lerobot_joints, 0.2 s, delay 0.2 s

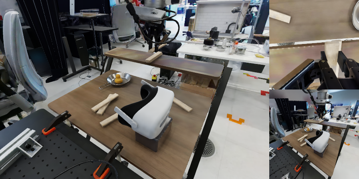R joints -5 35 4 -90 6 134 -7, 738 -1 209, 16 11 -98, -3 99 10, 24. Camera 196 -318 404, 65 52 -55, 60 -80 -4
{"j1.pos": -5.1, "j2.pos": 35.0, "j3.pos": 4.2, "j4.pos": -90.3, "j5.pos": 5.7, "j6.pos": 134.2, "j7.pos": -6.5, "grip.pos": 28}

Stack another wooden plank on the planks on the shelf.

{"j1.pos": -5.4, "j2.pos": 38.5, "j3.pos": 4.4, "j4.pos": -84.9, "j5.pos": 5.1, "j6.pos": 131.0, "j7.pos": -8.4, "grip.pos": 0}
